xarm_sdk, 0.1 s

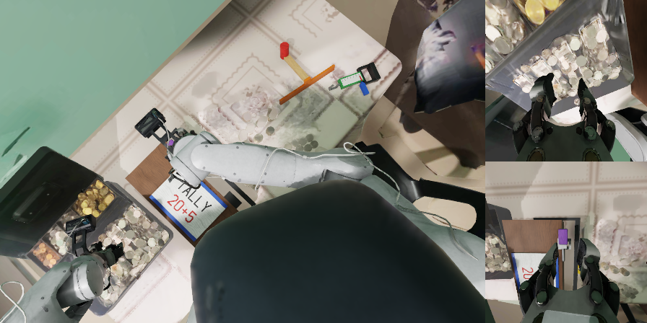R 432 128 150, 42 25 -87, 48 -88 -2, 36. L 217 394 88, 21 0 -98, 1 -100 0, 42. Camera 190 20 1054, 15 -5 -99, -32 -95 0
right.set_servo_cartesian([431.8, 127.9, 149.5, -178.7, -29.5, 28.1])
right.set_gripper_position(254)
left.set_servo_cartesian([216.9, 394.2, 88.2, 179.8, -12.4, 0.4])
left.set_gripper_position(294)

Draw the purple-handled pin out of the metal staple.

right.set_servo_cartesian([431.6, 133.8, 149.6, -178.5, -29.3, 27.7])
right.set_gripper_position(255)
left.set_servo_cartesian([216.9, 394.2, 88.2, 179.9, -12.3, 0.3])
left.set_gripper_position(296)
